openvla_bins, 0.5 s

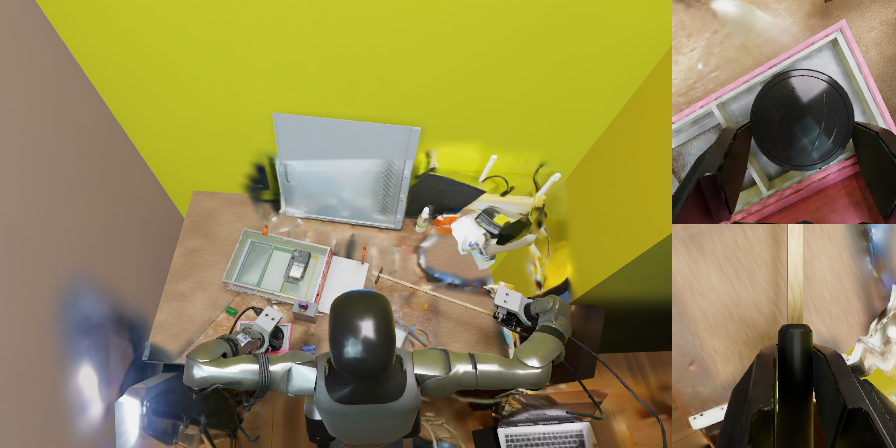R 431 245 1054, -36 31 88, 41 -79 45, 18. L -181 318 1123, 23 19 96, 85 44 -29, 60. Camera 1156, -2 -50 -87

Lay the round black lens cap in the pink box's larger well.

128 128 128 128 128 128 0 128 130 133 128 128 128 59
